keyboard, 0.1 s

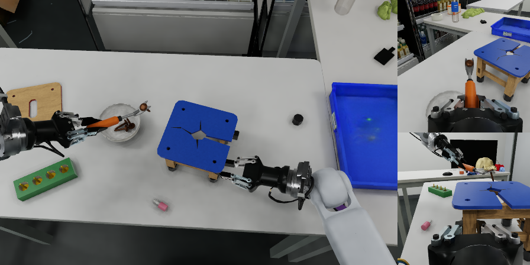R 44 810 309, -93 24 27, 28 0 96, 24. L -250 738 397, 71 57 41, 50 0 -87, 21. Camera 896, 0 89 45, 100 0 0

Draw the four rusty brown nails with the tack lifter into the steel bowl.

R> x24 L> a12 f5 s1 k1 j1 x21
